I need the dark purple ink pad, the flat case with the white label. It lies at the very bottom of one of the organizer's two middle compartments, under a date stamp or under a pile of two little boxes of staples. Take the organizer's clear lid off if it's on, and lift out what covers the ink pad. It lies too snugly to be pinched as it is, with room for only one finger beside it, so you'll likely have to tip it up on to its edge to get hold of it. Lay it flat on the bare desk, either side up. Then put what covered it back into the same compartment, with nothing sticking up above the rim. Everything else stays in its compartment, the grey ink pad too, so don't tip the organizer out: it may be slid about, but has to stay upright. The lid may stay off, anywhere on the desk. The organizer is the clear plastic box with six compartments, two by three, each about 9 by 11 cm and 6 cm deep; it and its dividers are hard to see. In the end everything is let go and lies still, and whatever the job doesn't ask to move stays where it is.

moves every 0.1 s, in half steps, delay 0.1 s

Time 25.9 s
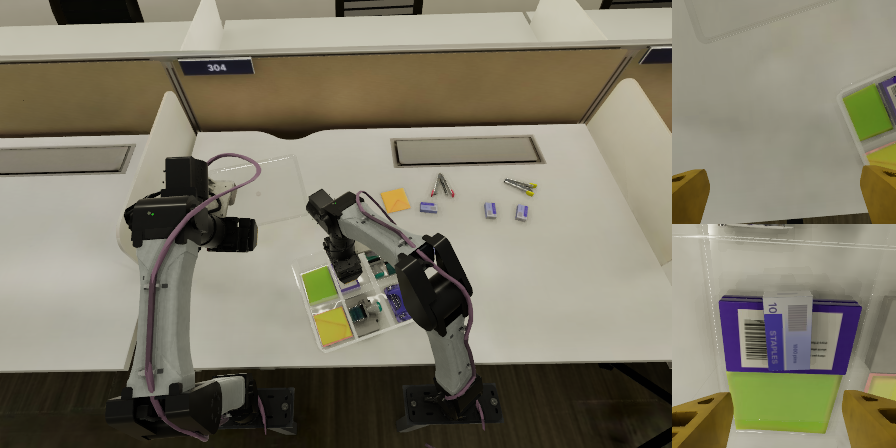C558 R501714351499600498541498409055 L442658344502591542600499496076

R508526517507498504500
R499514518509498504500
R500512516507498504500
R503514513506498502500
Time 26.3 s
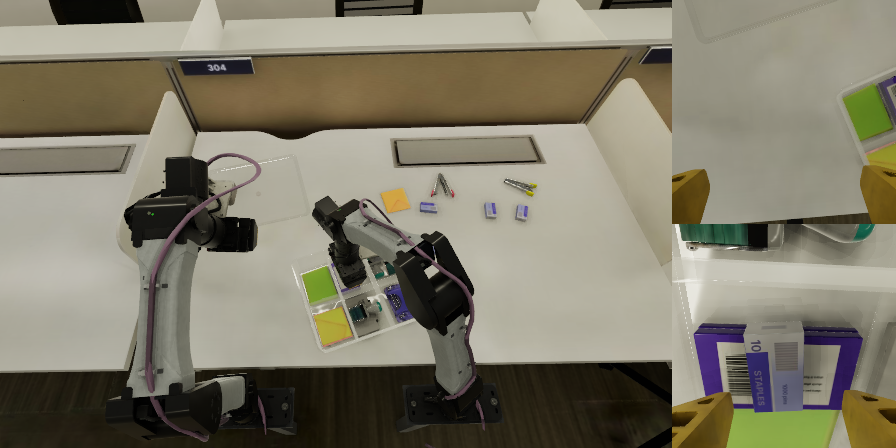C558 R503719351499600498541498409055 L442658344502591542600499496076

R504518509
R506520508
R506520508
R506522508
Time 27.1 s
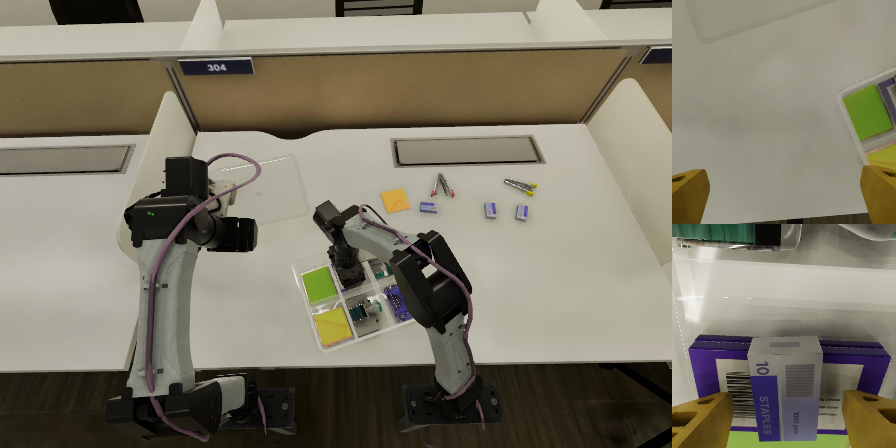C558 R502724352498600500541501409055 L442658344502591542600499496076

R507504504
R509504504
R509504504
R509504504
R507504504
R507504504
R507502504
R507502504
R507502504
R507502504
R507502504
R505502503
R504502501
R504502501
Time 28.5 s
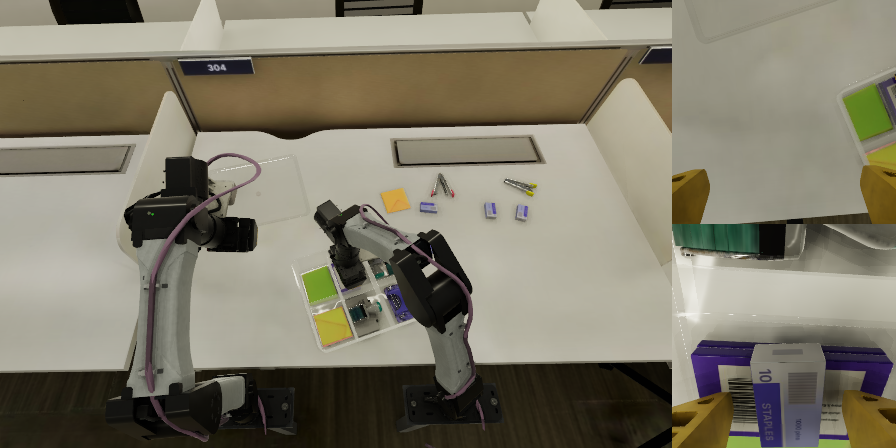C558 R502724352498600500541501409055 L442658344502591542600499496076

hold
hold
hold
hold
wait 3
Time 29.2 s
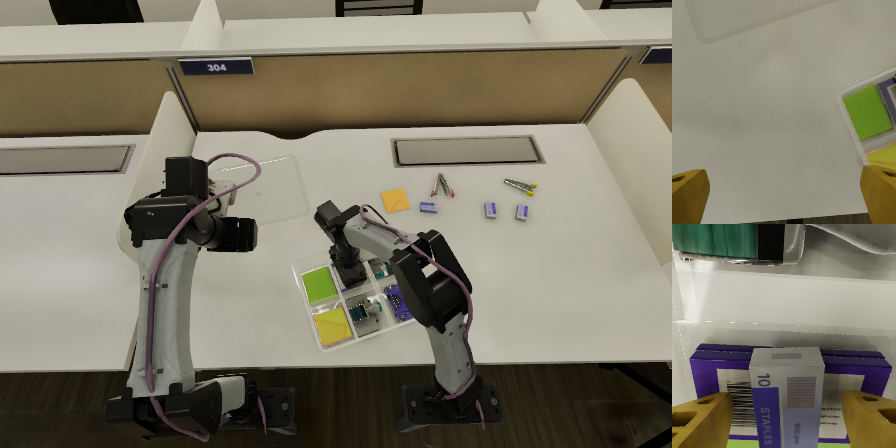C558 R503724352498600500542501409055 L442658344502591542600499496076

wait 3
R500500500500500500495
R500500500500500500495
R500500500500500500490
R498500499500500500490
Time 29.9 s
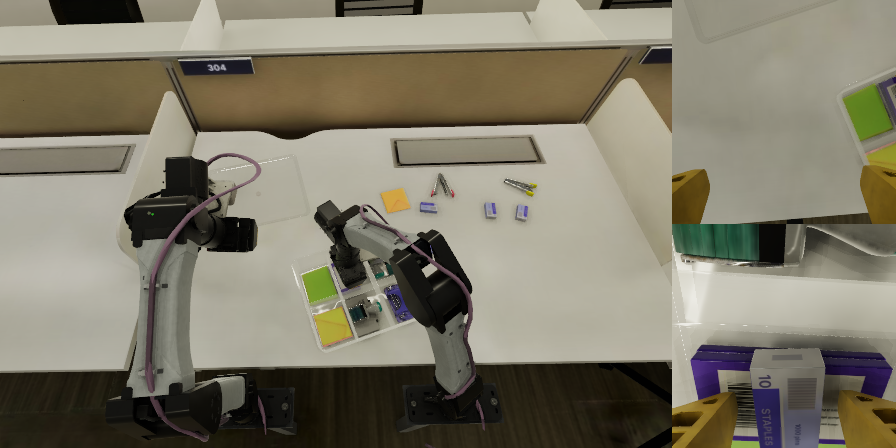C558 R503724353499600500542501409051 L442658344502591542600499496076

R500500500500500500490
R500500500500500500490
R500500500500500500490
R500500500500500500490
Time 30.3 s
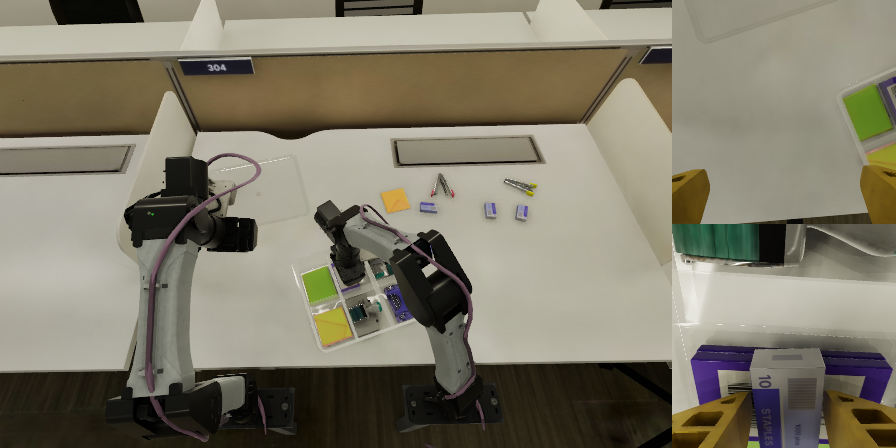C558 R503724353499600500542501409034 L442658344502591542600499496076

R498500499500500500490
R498500499500500500490
R500500500500500500495
R500500500500500500495
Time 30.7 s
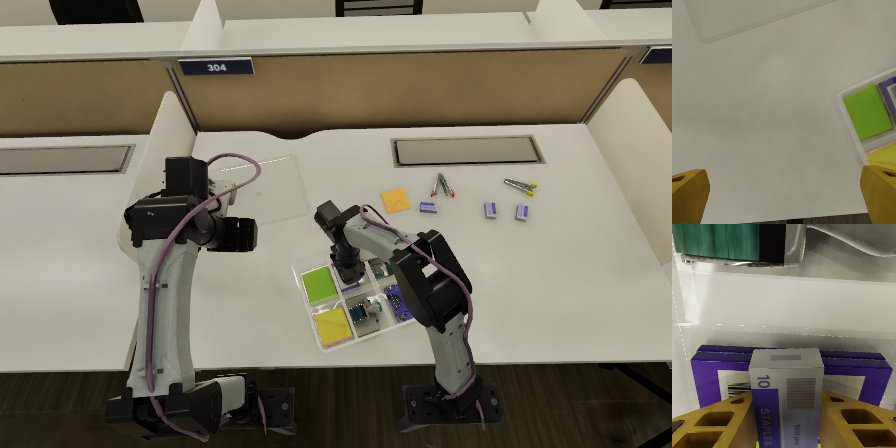C558 R503724353499600500542501409028 L442658344502591542600499496076

R500470500500500500495
R498440499500500500505
R498412499
R498414501
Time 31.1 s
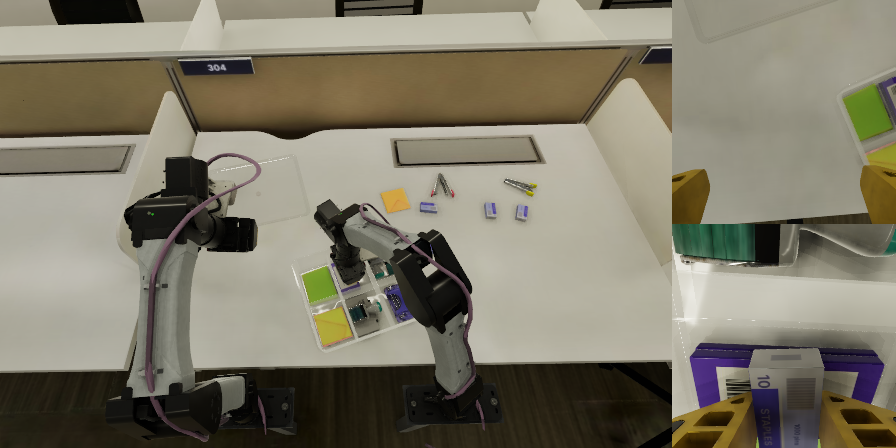C558 R503723352499600499542500409028 L442658344502591542600499496076

R521414506
R547414510501496502500
R556412517
R564424523503484503500 L524516504496496499500
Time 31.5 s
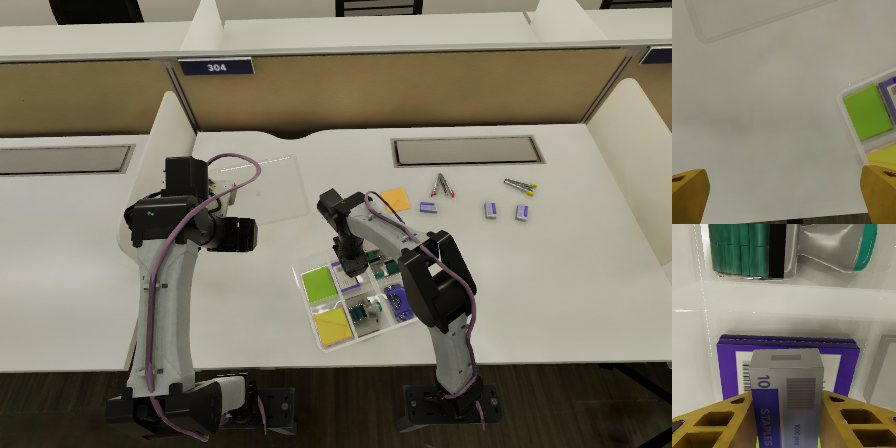C558 R507715354500600498541498409028 L442658344502591542600499496076

R569442522505474503500 L550534507490492499500
R576458524503466503500 L570550510486488498500
R556464517503470503500 L550548507486486498500
R558468515503468503500 L541550509485480500500
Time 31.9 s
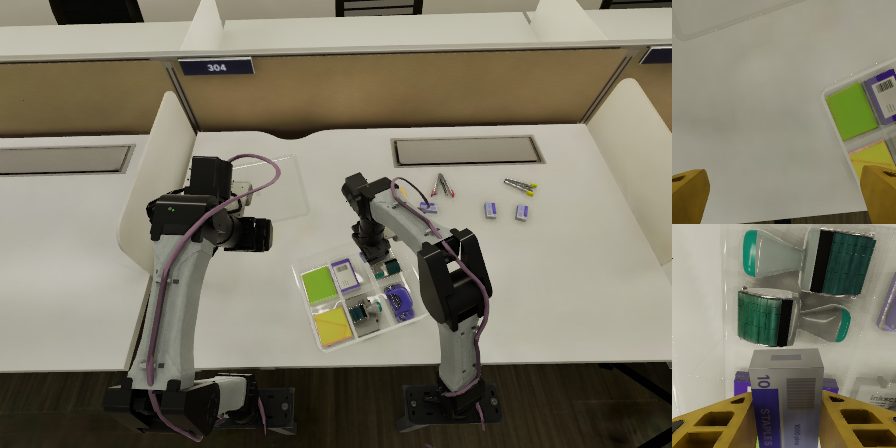C558 R519710360500600498548499412028 L451661345504592538600498496076

R562470516503464503500 L543550509487478501500
R571470521505460503500 L562558510485480502500
R558470515505470503500 L546550506487484501500
R558470515505468503500 L544550507487480501500
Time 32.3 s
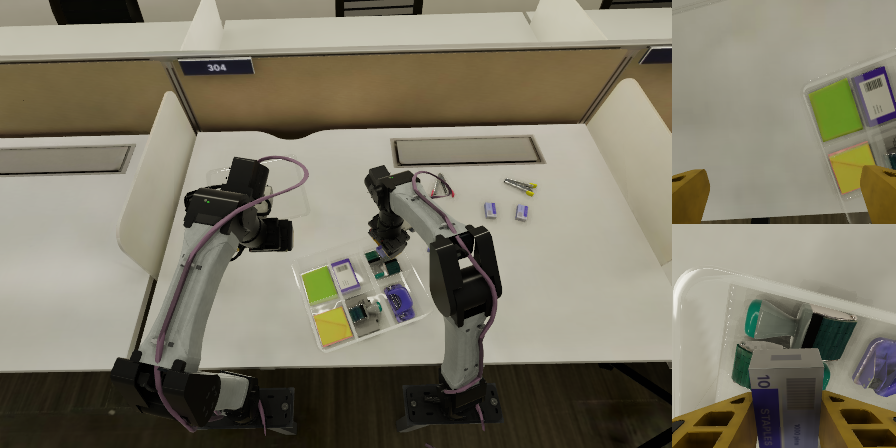C558 R528710363500600497559498419028 L458667347503594533600497501076

R561470518505464503500 L546550506487478503500
R570470524505460503500 L560558507485480502500
R555470520505468503500 L547550504485484502500
R553468526505468503500 L542548505487482503500
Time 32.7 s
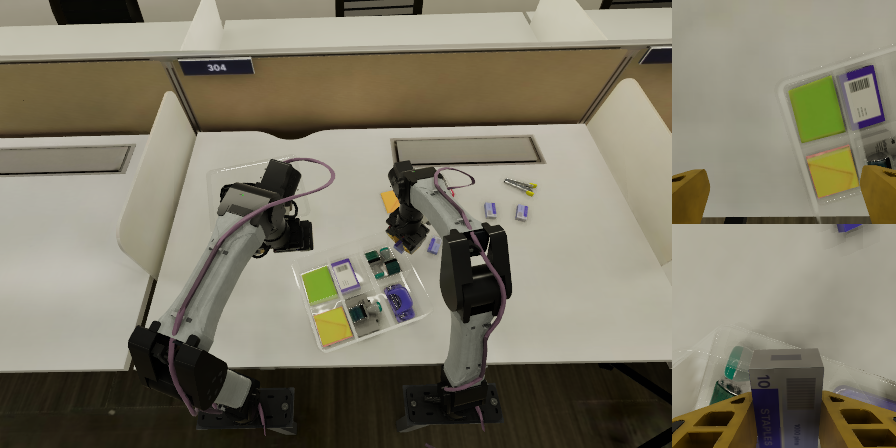C558 R541710367499600497570498429028 L469675348502597526600496508076

R556472529505464503500 L547546504487480503500
R567476536505460503500 L561554505485480502500
R555486527503470503500 L550540505489486503500
R554498524501468502500 L550536507491484502500
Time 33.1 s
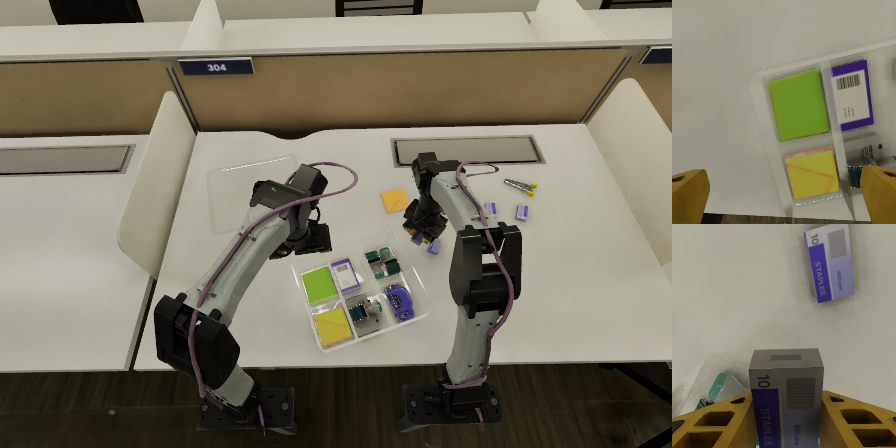C558 R550707371499600499579500438028 L476682349500598518599497514076

R552506524501464502500 L554534508492482500500
R559510534501460502500 L566544509487482501500
R546504531503470503500 L551540503487486501500
R529524524505476503500 L551542501487486501500
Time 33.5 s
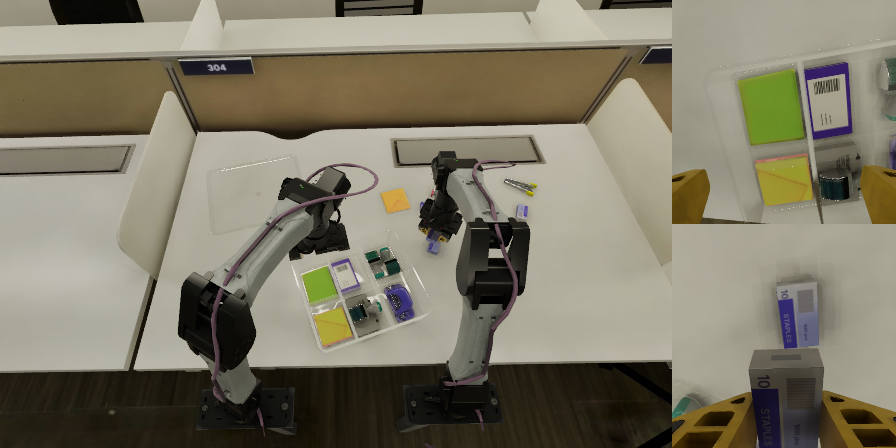C558 R562711374499600497587499451028 L487689352499599513598498521076

R508544517505480503500 L554540498485484500500
R500564516505482503500 L562544502485484500500
R498558514505486503500 L550542497485488500500
R495540517508492502500 L530544489487488501500
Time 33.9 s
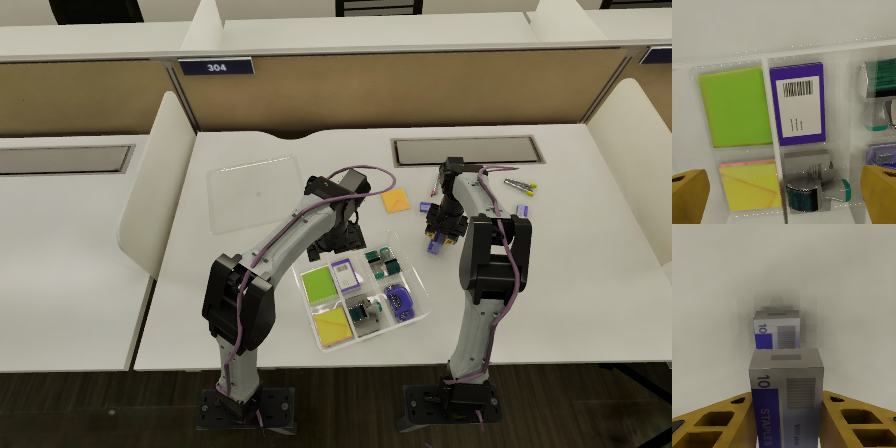C558 R566718375499600495591499459028 L496696354500600508596498527076

R494516521510496503500 L515540489489490501500
R496506522510498503500 L508540492491492502500
R495506517508498502500 L505546489489494503500
R495508511 L502548486488494505500
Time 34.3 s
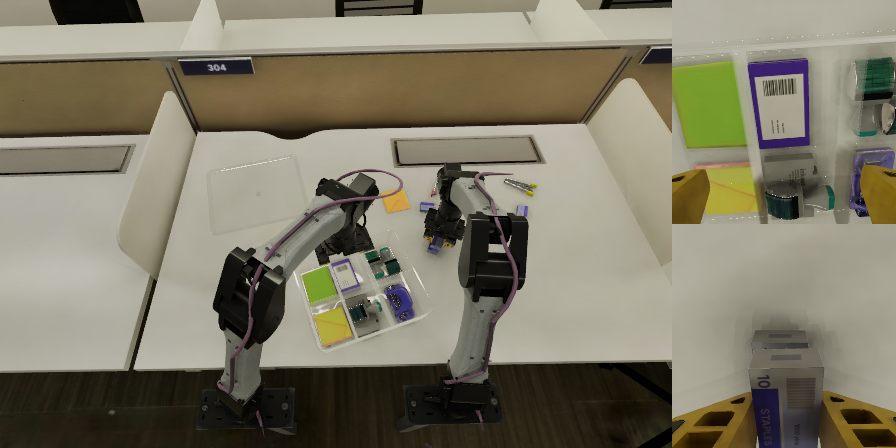C558 R566722376499600497592500461028 L500700355502600505595497530076

R496508507 L500544484488496505500
R494506507 L499540481490496506500
R494504507 L499538481490498506500
R494504507 L497538481490498508500
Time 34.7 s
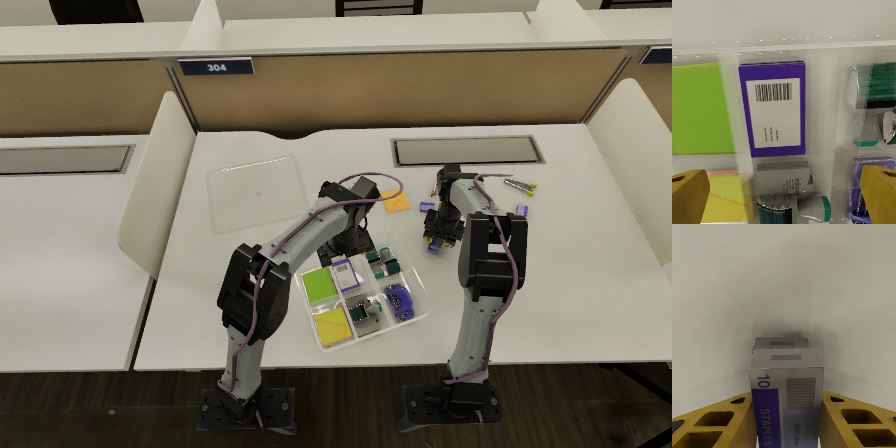C558 R566724376499600498592500461028 L501704355502600504595497532076

R494504507 L496538483488498507500
R494504507 L495534480488498507500
R494502507 L493526480490498508500
R495502505 L491520479490498506500
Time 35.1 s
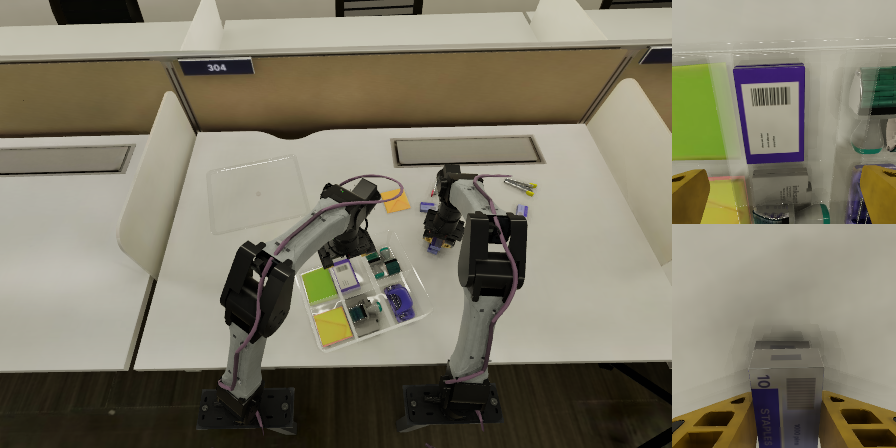C558 R566724376499600498592500461028 L501707355502600503594497533076

R495500505 L491518479492500506500
R495500505 L491518477492500508500
R495500505 L491518477492500508500
R495500505 L491516479492500508500
